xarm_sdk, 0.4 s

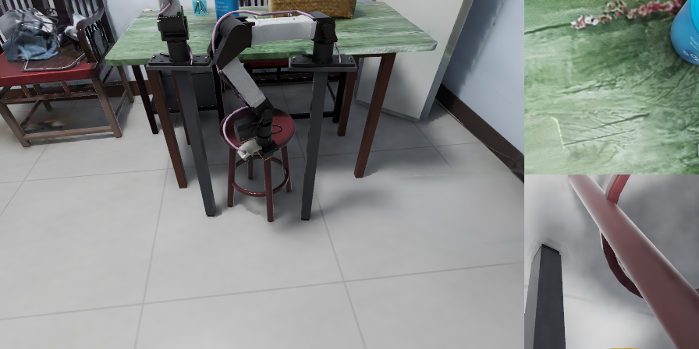R -58 -43 -327, 21 3 -98, 79 59 19, 0. L 280 268 314, 47 -2 -88, -2 -100 1, 94. Camera -982 -116 427, 73 7 -68, 7 -100 -2
right.set_servo_cartesian([-58.4, -43.3, -327.1, 169.1, 6.0, 125.5])
right.set_gripper_position(0)
left.set_servo_cartesian([280.2, 268.0, 313.6, 179.2, -28.0, -0.8])
left.set_gripper_position(847)

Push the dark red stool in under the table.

right.set_servo_cartesian([-63.2, -25.1, -321.6, 161.8, 1.5, 103.6])
left.set_gripper_position(850)
